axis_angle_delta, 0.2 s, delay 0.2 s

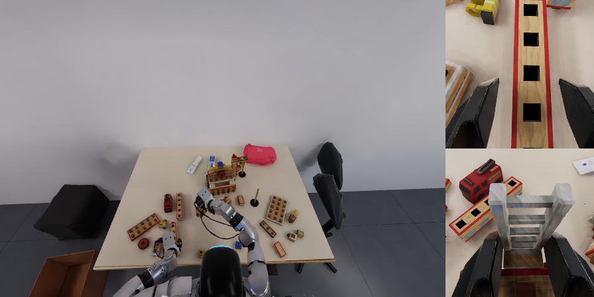R 389 123 143, 49 70 -52, 82 -58 -2, 31. L 212 239 49, 68 21 -70, 30 -95 1, 51. Camera -61 -8 1004, 70 1 -72, 2 -100 1

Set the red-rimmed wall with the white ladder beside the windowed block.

right position: 0.4 1.6 -3.7; rotation: 0.14 -0.77 0.63 2.6; gripper: 0.0
left position: 0.0 0.0 0.0; rotation: 0.49 -0.71 -0.50 0.1; gripper: 5.2
